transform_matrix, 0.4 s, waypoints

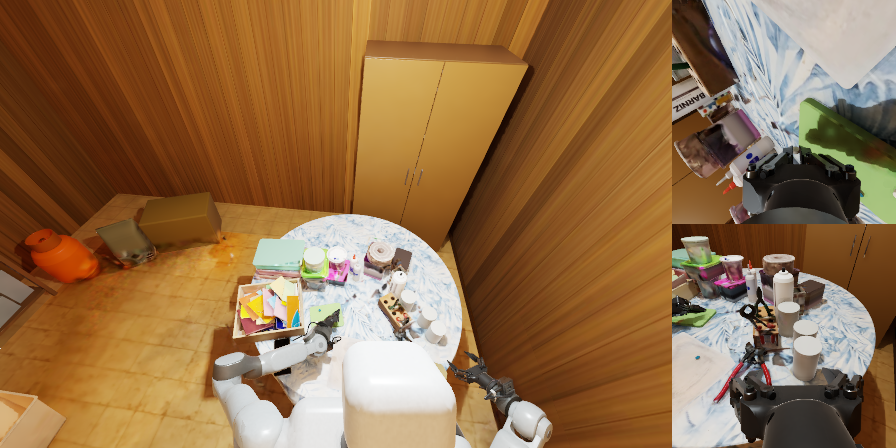R 294 -459 199, 76 28 -59, 37 -93 3, 89. L 568 23 41, 77 -39 -50, -10 70 -70, 12. Camera -45 54 1334, 69 -1 -72, 0 -100 1
right matrix: 0.539 0.366 0.759 0.294 0.238 -0.930 0.280 -0.459 0.808 0.029 -0.588 0.199; gripper: 0.089
left matrix: -0.625 -0.104 0.773 0.568 -0.597 0.702 -0.388 0.023 -0.503 -0.704 -0.501 0.041; gripper: 0.012

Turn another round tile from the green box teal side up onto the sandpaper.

left matrix: -0.687 0.284 0.669 0.442 -0.199 0.812 -0.549 -0.044 -0.699 -0.510 -0.502 0.036; gripper: 0.006
